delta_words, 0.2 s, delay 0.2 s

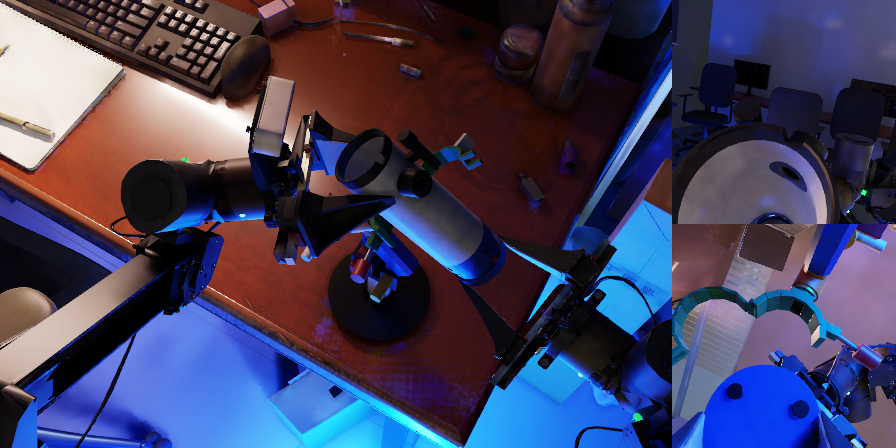R 129 640 302, -73 -1 68, -63 38 -67, 56. L 24 534 339, 97 -24 -6, -10 -17 -98, 56. Camera 879, -3 88 48, 100 3 0

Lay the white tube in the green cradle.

R left 3 up 2 away 1 tipaway 0 close 40 L right 0 tipaway 0 close 40
